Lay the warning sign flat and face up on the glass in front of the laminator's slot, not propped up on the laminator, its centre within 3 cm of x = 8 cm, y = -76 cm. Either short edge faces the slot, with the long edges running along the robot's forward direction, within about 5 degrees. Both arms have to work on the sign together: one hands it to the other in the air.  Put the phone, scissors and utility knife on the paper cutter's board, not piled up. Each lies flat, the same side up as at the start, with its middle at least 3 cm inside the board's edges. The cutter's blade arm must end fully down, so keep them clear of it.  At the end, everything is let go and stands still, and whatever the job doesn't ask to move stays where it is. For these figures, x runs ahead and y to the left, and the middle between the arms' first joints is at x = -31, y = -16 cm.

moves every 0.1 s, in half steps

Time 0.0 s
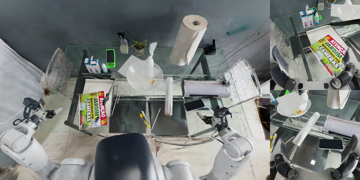C562 R608697322469526591595501531127e600731212 L381686332538526588592500460126e384728231

L506508501498502496500e500498496
L518532502488510485500e494492485
L534564502474518469500e488484469
L544594499460520454500e483476456
L547618490449520442500e482468446
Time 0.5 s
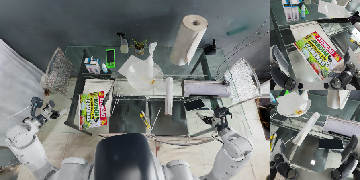C562 R608697322469526591595501531127e600731212 L390698332557529577582469451126e382725225

L542634479440516433500e479460442
L528644468431508430500e479454442
L515646458428500432500e480450446
L502644449428492436500e482450450
L491636445431486444500e485452457
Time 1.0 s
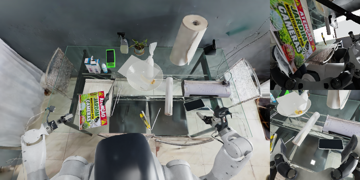C562 R608697322469526591595501531127e600731212 L395731322576525559540410486126e377714213

L485620443440482455500e488456465
L484592452454484467500e491464475
L488560465470490481500e492478487
L494528485487496493500e498490496
L500508496
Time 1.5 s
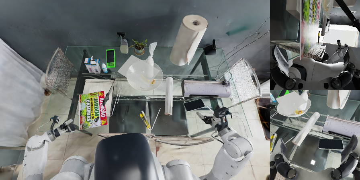C562 R608697322469526591595501531127e600731212 L393746314576526559521403516126e375708208

hold
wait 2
L500504500500500500492
L500506500500500500492
L502510502502500498460
L502512504504500496460e491494509
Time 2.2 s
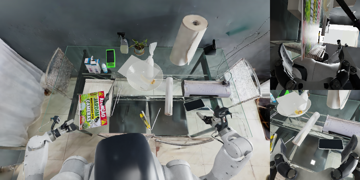C562 R608697322469526591595501531127e600731212 L393748315576524560520403514098e375708208

L507520505503500494460e491498513
L509530505502502496461
L513532511505500491473
L516532514507500491487
L524526519505500491500
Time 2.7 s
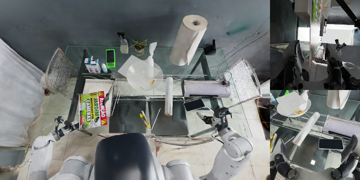C562 R608697322469526591595501531127e600731212 L396755317578517560514402511050e375711212

L529514523505500493500e498512520
L522506518504500496500e496502515
L520504512
L516500514502500498500
L518498512
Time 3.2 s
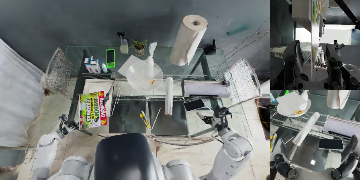C562 R608697322469526591595501531127e600731212 L401756321578514561511401509050e375713215

L513500511
L511500509
L509500507502500498500
L511500505
L511500505
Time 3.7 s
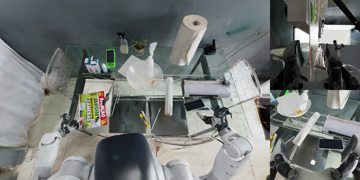C562 R608697322469526591595501531127e600731212 L403756323578512561510401507050e375715216

L511502507
L509502505
L504502502
hold
hold
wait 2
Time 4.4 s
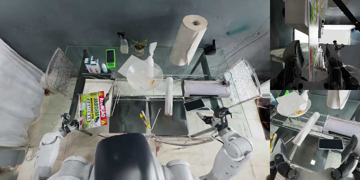C562 R608697322469526591595501531127e601731212 L404756323578512561510401507050e376715217

R494498503 L502500500502500498488
R489496507 L502498500504500496488
R478490515500496500500 L500494500505500493468
R468486520498494498500 L500492500507500491474
R456484523498492498500 L498494502505500493477
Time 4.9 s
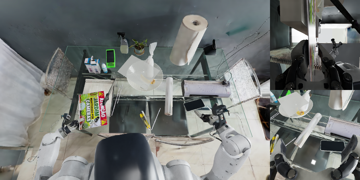C562 R603695325468527591594501533127e603729214 L404754322579507561505400504014e377716217

R448482524498492498500 L499500506504498496489
R446484524498492498500 L498496502504498498489
R500500500500500500500 L500500500500500500504
R500500500500500500500 L500500500500500500505
R496498502
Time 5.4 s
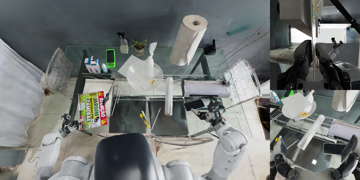C562 R598693328465528589593501536127e605727216 L405754322579506561504400504005e377717216

R488496503
hold
hold
R495498505
R489498509
R476498515500496498500 L500498500500500500495
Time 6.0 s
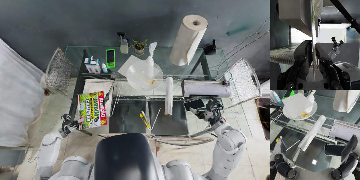C562 R596692329465528589593501537127e606726216 L405754322579506561504400504004e377716216

R466496518498494498500 L500498500500500500495
R456496523498494498500 L498484500
R448494524498492498500 L498472502502498500500
R446494522498492498500 L486454516504488500500
R446494520498492498500 L475446527502480498498e491476479
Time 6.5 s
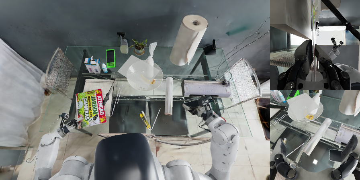C562 R585691335460530587591501542127e611721220 L402747324575504566503400503002e377715214

R463498512 L480458520502486500498e492480485
R469498510 L479464523500484502498
R465494512500496500500 L468456534500476500498
R461494511500494498500 L468450534502476500498
R461496511498494498500 L468450534502474500498
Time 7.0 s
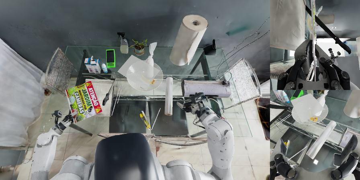C562 R576690338457531585589501545127e614716223 L395736332561504579503400503002e376712210

R459496511498494500500 L466448536502472500498
R461496509 L470450532502476500498
R461496509500494498487 L470450534502476500498
R457494509500494498488 L466448536500474500498
R461496509498494498492 L470450534502476500498
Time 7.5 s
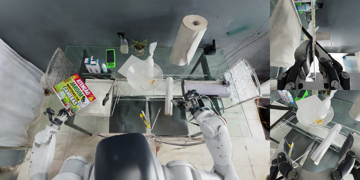C562 R566689340454532583587501549116e617710226 L385724342540504591502400503002e377711208

R461496507498494498486 L468448534502476500498
R461494509498496498487 L466446536502474500498
R461496507500496498491 L470444536504476500498
R459496507500494498485 L472446536504478500498
R457496507498494498487 L468444538502480500498
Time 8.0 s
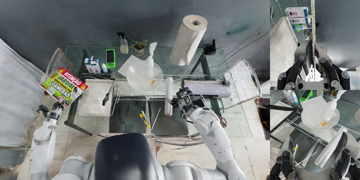C562 R556687342451533580585501552094e621700230 L376713350518503598501400503002e377713210

R462496506498494498492 L472446536502484500498
R457496507498494498486 L479456529502492502498
R449496510498494498487 L483464524
R443496509498494498479 L488478516
R443496509498494498485 L495490507
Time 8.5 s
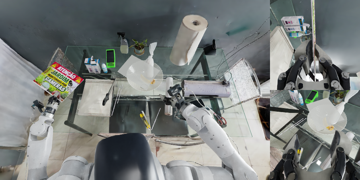C562 R545685344447534578583501556073e623687235 L372705356513502599501400502002e374712216

R442500507498492496479
R442500507498492496486
R445500509498494496479
R445496509498494496485
R442496507498492496479
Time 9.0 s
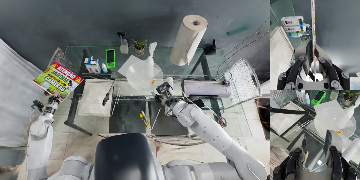C562 R529683346443537573579500562037e620667244 L372704356513502599501400502002e374712216

R442496507498492498486
R442496507498494498479
R442496507498494498485
R440496505500492496485
R442496505500492496492
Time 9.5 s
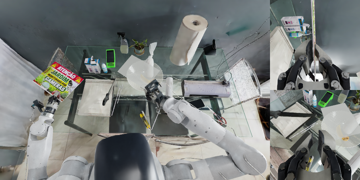C562 R516682348439538569575500566010e614655253 L372704356513502599501400502002e374712216

R442496505498494498491
R442496505498494498500
R440496503500492498500
R440496503500492498500
R440496503498494498500
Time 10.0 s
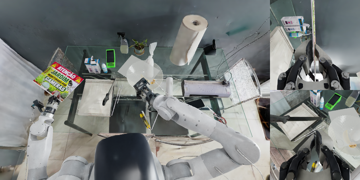C562 R500681349435541565571500571000e605646263 L372704356513502599501400502002e374712216

R440496501498494498500
R440496501500492498500
R440498501500492498500
R439498499498492500500
R439498499498494500500
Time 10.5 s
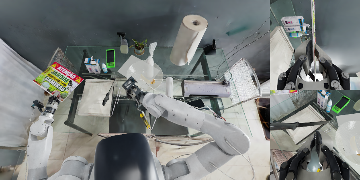C562 R485680349432542560566500575000e595641272 L372704356513502599501400502002e374712216

R439498497498494498500
R439500495498492498500
R441502495500492498500
R441502495500494498500
R439504493498496500500
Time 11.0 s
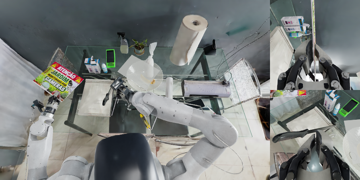C562 R470680348430544556562499578000e585638278 L372704356513502599501400502002e374712216

R441504491498496500500
R465504494
R469504494
R465506494
R462508488
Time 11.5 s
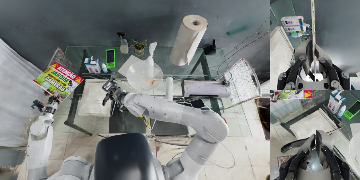C562 R460681346429544555561499579000e577638282 L372704356513502599501400502002e374712216

R479504494
R483504494
R481504494e482488498
R481504492e479486496
R487504495
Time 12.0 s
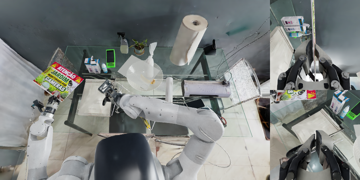C562 R456683344429544555561500579000e573636283 L372704356513502599501400502002e374712216

R490502497
R492502499
R492502499
R492504497
R489504495
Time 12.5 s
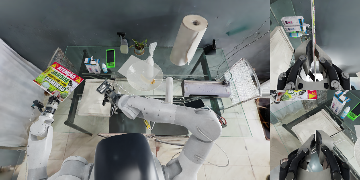C562 R454683344429544555561499579000e571636283 L372704356513502599501400502002e374712216

R491502495
R496500496e493492495
Re495492495
hold
hold
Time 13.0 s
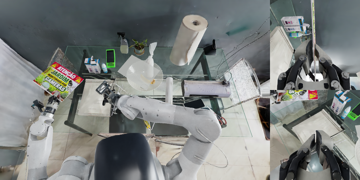C562 R453683343429544555561500579000e570635283 L372704356513502599501400502002e374712216

hold
R498506496
R499510494
R501520488
R500526482
R499536474498500496500
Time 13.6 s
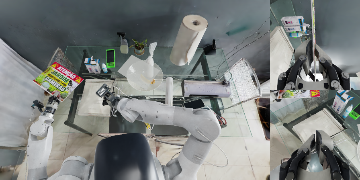C562 R453687340429544555561499579000e569635284 L372704356513502599501400502002e374712216

R498542470
R498548466495498495500
R500550464493498493500
R500550466493500493500
R498550466493500493500
